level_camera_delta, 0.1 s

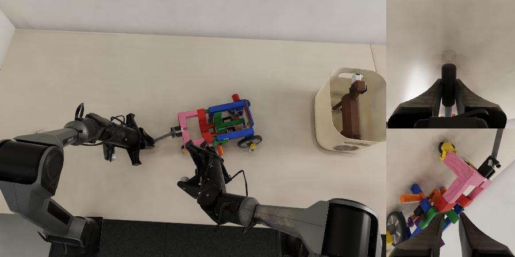R 41 751 240, -4 62 78, -67 -59 44, 19. L -139 843 286, 54 84 9, -19 2 98, 16. Camera 878, 0 93 37, 100 0 0

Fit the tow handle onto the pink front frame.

R500500500500500500499 L499500502501500501498
